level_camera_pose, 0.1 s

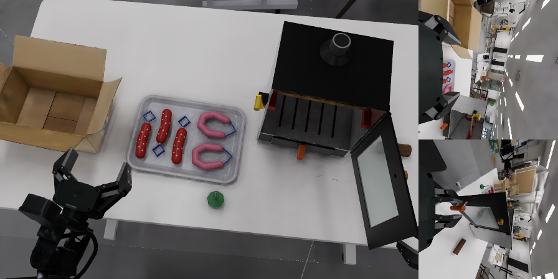R 369 751 101, -63 39 67, 72 -3 69, 30. L -199 713 261, 30 3 95, 95 -15 -29, 107. Camera 894, 0 93 37, 100 0 0
R592688275437539567572497569030 L450678315530503595595485471107

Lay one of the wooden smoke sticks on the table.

R592686268443540572576493564032
